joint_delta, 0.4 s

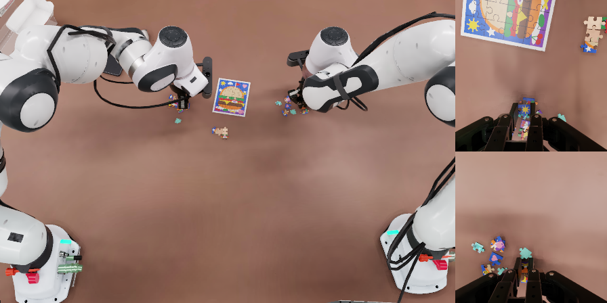R joints 14 24 15 -132 -4 156 20, 441 -250 14, -2 7 -100, 22 -97 -7, 14. L joints -20 35 -22 -114 22 144 35, 458 131 25, 0 0 -100, -100 1 0, 17. Camera -187 17 1302, 34 -1 -94, -3 -100 0

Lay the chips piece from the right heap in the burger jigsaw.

R496484505496507488499499 L500500500500500500500499
